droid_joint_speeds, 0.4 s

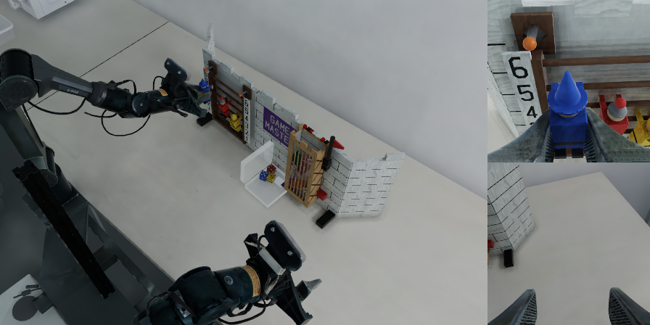R joints -15 32 -42 0 52 -1, 184 -356 293, 80 -21 -57, -26 -97 -1, 55. L joints -26 93 -44 -49 -26 36, 428 185 181, 91 -4 -41, -4 -100 0, 21. Camera -108 -512 1010, 43 43 -79, 70 -71 -1

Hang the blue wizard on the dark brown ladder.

[0.00, 0.00, 0.00, 0.00, 0.00, 0.00, 0.44, 0.00, -0.01, 0.01, 0.01, -0.01, -0.01, 1.00]
